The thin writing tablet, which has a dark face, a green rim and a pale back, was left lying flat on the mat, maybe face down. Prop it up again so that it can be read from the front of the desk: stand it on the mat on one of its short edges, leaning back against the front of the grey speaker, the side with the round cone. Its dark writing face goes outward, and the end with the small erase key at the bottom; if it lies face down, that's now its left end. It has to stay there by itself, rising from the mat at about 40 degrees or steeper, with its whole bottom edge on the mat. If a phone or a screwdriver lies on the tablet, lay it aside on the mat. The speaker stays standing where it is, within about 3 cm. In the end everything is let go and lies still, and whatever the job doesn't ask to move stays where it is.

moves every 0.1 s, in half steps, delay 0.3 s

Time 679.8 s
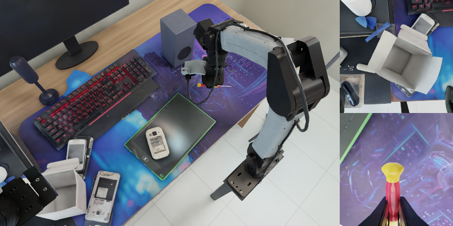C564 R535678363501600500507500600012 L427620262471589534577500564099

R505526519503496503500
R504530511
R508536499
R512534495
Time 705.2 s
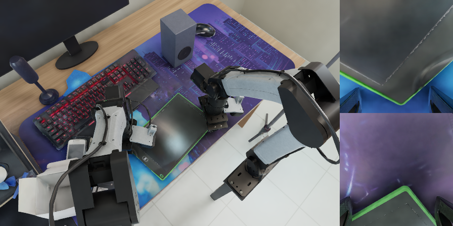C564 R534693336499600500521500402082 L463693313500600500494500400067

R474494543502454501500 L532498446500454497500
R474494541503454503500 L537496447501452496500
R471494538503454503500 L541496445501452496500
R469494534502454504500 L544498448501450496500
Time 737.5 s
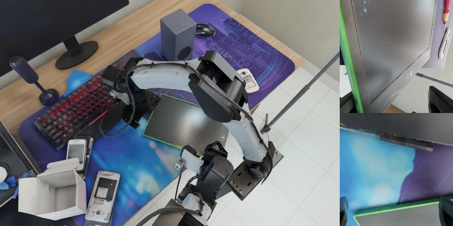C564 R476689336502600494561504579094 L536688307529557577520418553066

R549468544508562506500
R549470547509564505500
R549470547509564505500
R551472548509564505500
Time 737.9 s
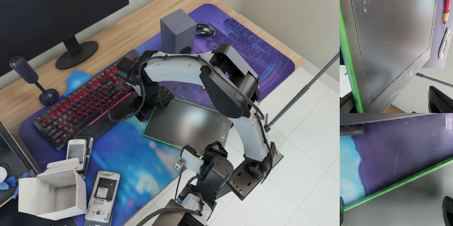C564 R485689342501600493581503559098 L536688307529557577520418553066

R553472549510562503500
R554472548510562503500
R554474548512562502500
R554474548512562502500
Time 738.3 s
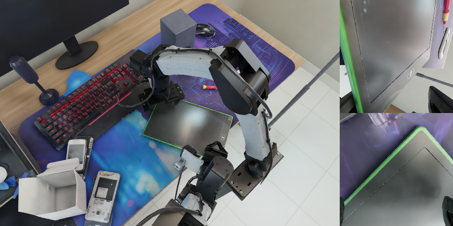C564 R493688347500600493594502534098 L536688307529557577520418553066

R555474549512562502500
R558474549513562500500
R558474549513562500500
R539474538513546500500
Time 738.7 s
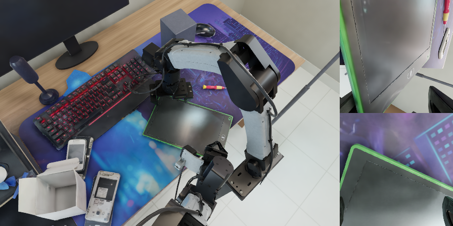C564 R501688352500600494600500506098 L536688307529557577520418553066

R534484534512540502500
R531490529512536502500
R535494530510536501500
R529488524510528501500
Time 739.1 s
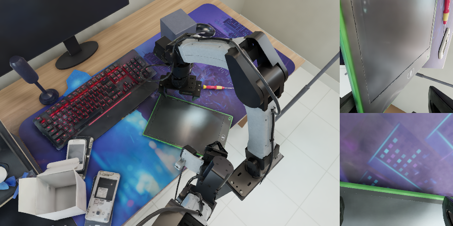C564 R507688357500600495598499481098 L536688307529557577520418553066

R519488521510520501500
R513490516510514501500
R511494515510510501500
R512498513510510501500
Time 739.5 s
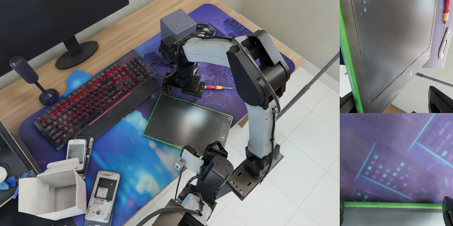C564 R511690359500600495595499469098 L537688307529557577520418553066

R514500512508508499500
R514502512508508499500
R512498513508508499500
R514500512507508498500
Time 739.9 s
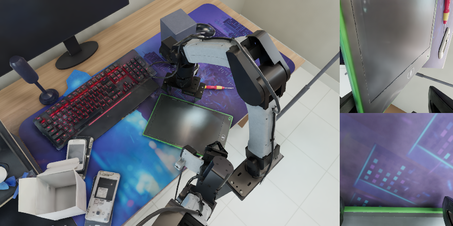C564 R510692360499600496595500468098 L537688307529557577520418553066

R514500512507508498500
R514500512507508498500
R514498512505508497500
R514498512505508497500
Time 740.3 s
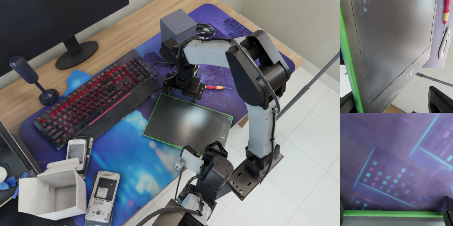C564 R510693360498600497595501468098 L537688307529557577520418553066

R514498512505508497500
R514498512505508497500
R512498510505508497500
R512498507504506498500
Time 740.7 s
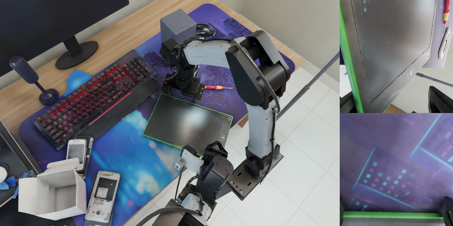C564 R510693360498600497595501468098 L537688307529557577520418553066

R509498505
R507496504
R504498501
R504496501
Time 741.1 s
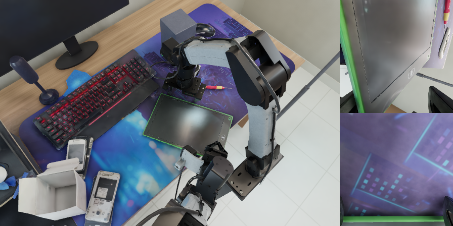C564 R511693361499600499594500465098 L536688306529557577521418553066

R504496501
R503496500
R501494498
R498494490
R494496485
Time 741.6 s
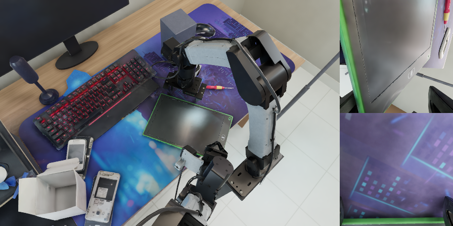C564 R512693361500600499593500464098 L536688306529557577521418553066

R485496480503494500500 L502500501
R477496478503490500500 L503500500
R468496476506484500500 L506500500500502500500
R459496474506480500500 L508500499
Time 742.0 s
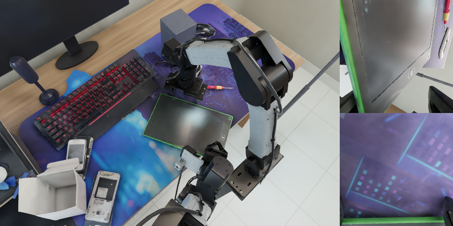C564 R513693361500600500593500464098 L536688306529557577521418553066

R458496472506478500500 L510498501500504500500
R458496472506476500500 L513498500
R458496472506476500500 L512496502
R459496471504474501500 L513496503
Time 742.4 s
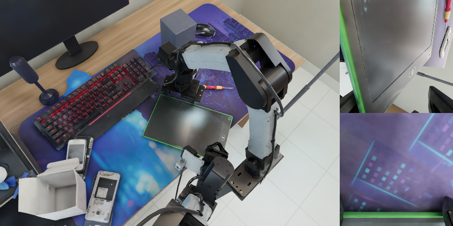C564 R510693358501600503595500469098 L537688306530558576521418554066

R458496470504472501500 L515494504500502500500
R459496468504472501500 L515494507
R459496465502470501500 L516490509503502500500
R460496464502470501500 L517488511
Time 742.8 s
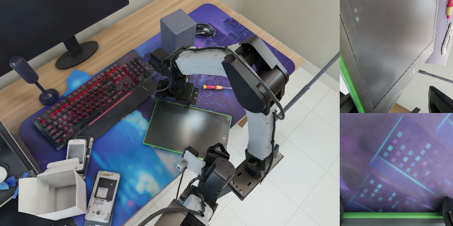C564 R505693355502600507597500478098 L538689305531558575522419554066

R463496463502470501500 L518486513504502498500
R461496462502470501500 L520484514
R463498461499470502500 L521482515505502497500
R464498459499470502500 L523480516505502497500
